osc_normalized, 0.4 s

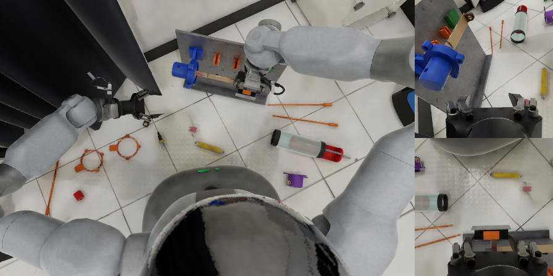R 447 -137 378, -1 0 -100, 31 95 0, 60. L 444 174 292, 24 -75 -62, -92 3 -39, 71. Camera 123 19 1268, 18 -1 -98, -6 -100 0

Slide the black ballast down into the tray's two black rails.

[0.410, 0.266, 0.127, 0.008, -0.002, 0.026, 0.59, 0.000, 0.000, 0.000, 0.000, 0.000, 0.000, -0.47]
